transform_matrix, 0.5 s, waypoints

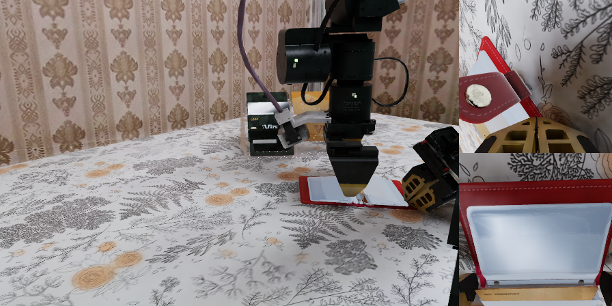R 259 48 29, -2 -2 -100, 60 -80 0, 93. L 166 21 13, 63 -10 -77, -76 13 -64, 0. Camera -8 536 228, 69 -65 -30, -69 -73 0
right matrix: 0.798 0.603 -0.022 0.259 0.602 -0.798 -0.020 0.048 -0.029 0.002 -1.000 0.029; gripper: 0.093
left matrix: -0.160 -0.760 0.630 0.166 -0.987 0.128 -0.097 0.021 -0.007 -0.637 -0.771 0.013; gripper: 0.000

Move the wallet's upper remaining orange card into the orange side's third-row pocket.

right matrix: 0.798 0.603 -0.012 0.260 0.603 -0.798 -0.013 0.048 -0.018 0.003 -1.000 0.030; gripper: 0.094
left matrix: -0.161 -0.779 0.607 0.164 -0.987 0.139 -0.083 0.025 -0.020 -0.612 -0.791 0.005
